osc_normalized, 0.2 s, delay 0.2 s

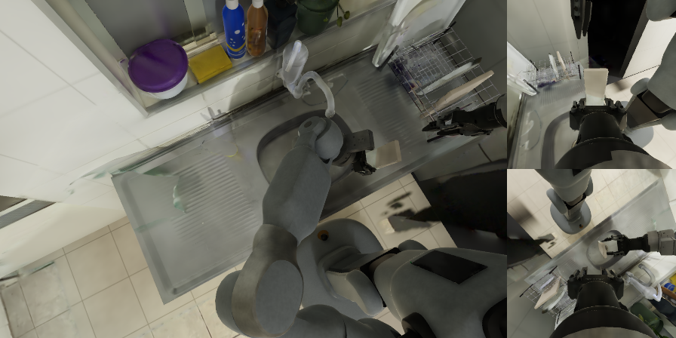R 357 -157 428, 17 8 -98, 58 79 17, 39. L 365 -67 276, -29 -65 -70, -91 41 0, 58. Camera 362 340 1076, 17 -10 -98, -46 -89 1

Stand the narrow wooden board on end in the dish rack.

[-0.005, 0.109, -0.040, -0.002, -0.026, 0.069, 0.15, 0.000, 0.000, 0.000, 0.000, 0.000, 0.000, 0.66]
